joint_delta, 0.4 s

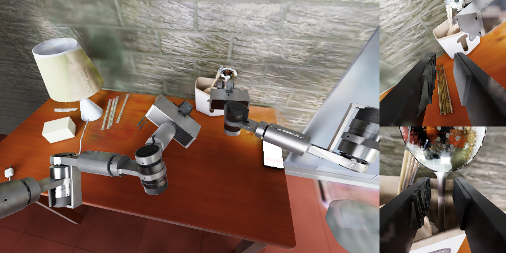R joints -19 86 37 -55 -32 60 90, 840 -69 158, 99 1 -15, 1 -100 0, 28. L joints 28 91 -28 -98 20 98 -45, 630 81 200, 91 -12 -40, -32 -81 -49, 22. Base. Head 6 48. Camera 174 4 621, 66 9 -74, 11 -99 -2

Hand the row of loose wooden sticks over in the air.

R479489478409504571491499 L500500500500500500500499 B500500500 E499500
